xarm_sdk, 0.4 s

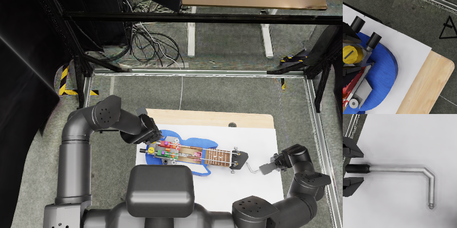R 292 -598 36, 6 -12 -99, 91 42 0, 35. L 375 65 153, 0 0 -100, 45 -89 0, 40. Camera 59 -16 1364, 36 -1 -93, 3 -100 2
right.set_servo_cartesian([292.0, -598.2, 35.9, 179.9, 7.4, 114.6])
right.set_gripper_position(278)
left.set_servo_cartesian([375.0, 65.3, 152.7, 179.9, 0.0, 26.5])
left.set_gripper_position(318)

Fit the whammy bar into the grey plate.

right.set_servo_cartesian([294.4, -600.2, 21.7, 179.9, 7.5, 114.6])
right.set_gripper_position(274)
left.set_servo_cartesian([374.9, 65.2, 152.6, 179.9, 0.0, 26.4])
left.set_gripper_position(314)
